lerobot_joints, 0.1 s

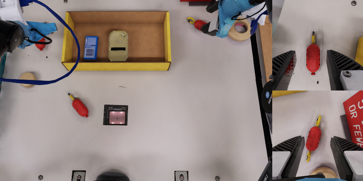R joints -3 131 -117 18 68 96, 523 -239 205, 25 27 -93, 95 -26 17, 49. L joints -7 109 -76 19 34 -34, 472 278 202, 49 13 -86, 24 -97 -1, 50. Camera 122 -29 834, 27 1 -96, 0 -100 -1
{"right_j1.pos": -3.3, "right_j2.pos": 131.1, "right_j3.pos": -117.2, "right_j4.pos": 17.9, "right_j5.pos": 67.8, "right_j6.pos": 96.4, "right_grip.pos": 51, "left_j1.pos": -7.3, "left_j2.pos": 108.9, "left_j3.pos": -75.6, "left_j4.pos": 18.6, "left_j5.pos": 34.2, "left_j6.pos": -33.5, "left_grip.pos": 52}

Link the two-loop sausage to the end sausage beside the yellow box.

{"right_j1.pos": -8.0, "right_j2.pos": 131.6, "right_j3.pos": -113.4, "right_j4.pos": 30.2, "right_j5.pos": 67.2, "right_j6.pos": 102.4, "right_grip.pos": 52, "left_j1.pos": -7.3, "left_j2.pos": 108.9, "left_j3.pos": -75.6, "left_j4.pos": 18.6, "left_j5.pos": 34.2, "left_j6.pos": -33.5, "left_grip.pos": 52}
